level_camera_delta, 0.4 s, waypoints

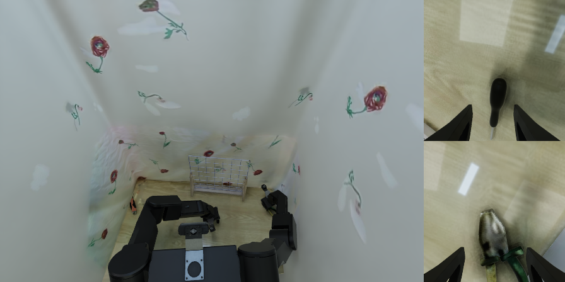R 359 1300 578, -8 98 17, 90 0 43, 59. L 13 1297 476, 43 90 3, -89 43 -17, 40. Camera 1347, -1 75 66, 100 1 0

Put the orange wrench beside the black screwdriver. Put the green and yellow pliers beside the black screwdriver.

R500500500500500500501 L454482512498469482508
